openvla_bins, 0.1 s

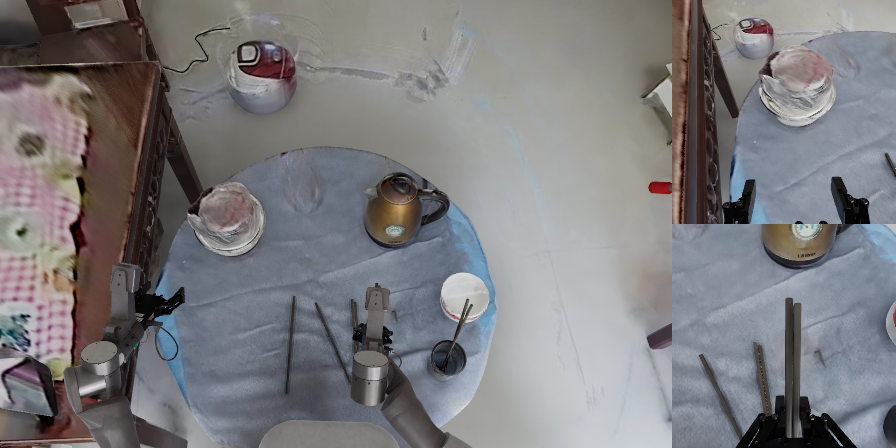R 87 239 1242, 8 -19 98, 99 13 -6, 13. L -377 144 1157, 17 -43 89, 98 16 -11, 70. Camera 1358, 0 -46 -89

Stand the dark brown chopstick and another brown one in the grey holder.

139 123 116 143 131 130 0 128 128 128 128 128 128 255
